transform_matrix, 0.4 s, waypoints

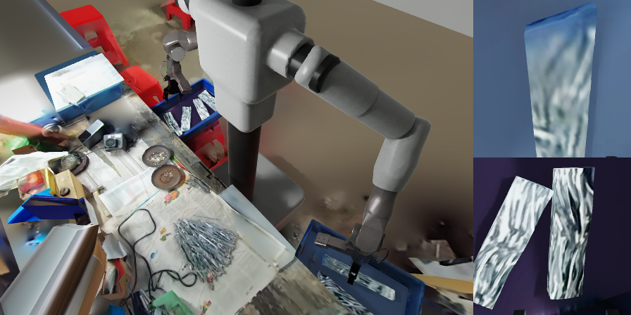R 31 -483 9, 21 -3 -98, 97 -15 21, 62. L -15 598 -122, -6 19 -98, -94 -34 0, 66. Camera 468 500 892, -40 -45 -80, -75 66 0
right matrix: 0.154 0.966 0.207 0.031 0.988 -0.152 -0.029 -0.483 0.004 0.209 -0.978 0.009; gripper: 0.062
left matrix: 0.331 -0.941 -0.065 -0.015 -0.923 -0.337 0.188 0.598 -0.199 -0.002 -0.980 -0.122; gripper: 0.066

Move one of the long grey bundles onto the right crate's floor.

right matrix: 0.209 0.931 0.300 0.043 0.977 -0.187 -0.101 -0.463 -0.038 0.314 -0.949 -0.040; gripper: 0.057
left matrix: 0.331 -0.941 -0.067 -0.015 -0.922 -0.338 0.192 0.597 -0.203 -0.001 -0.979 -0.138; gripper: 0.018
